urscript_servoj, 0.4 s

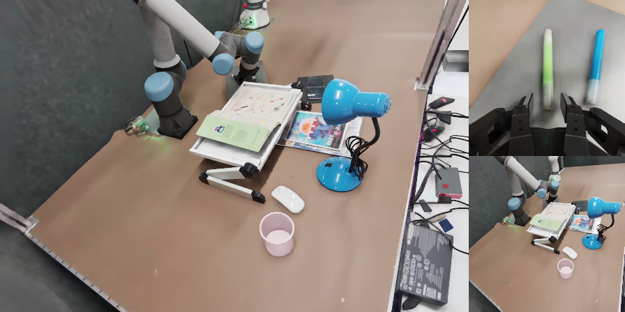R joints -156 -83 136 -123 -64 -131, 179 342 48, -47 27 -84, 50 87 1, 35. Camera 796 -599 729, -45 52 -72, 86 47 -20
servoj([-2.7302, -1.4510, 2.3809, -2.1416, -1.1183, -2.2913])
rq_move(150)

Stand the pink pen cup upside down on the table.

servoj([-2.8837, -1.5661, 2.2545, -1.7213, -1.0373, -2.4622])
rq_move(16)
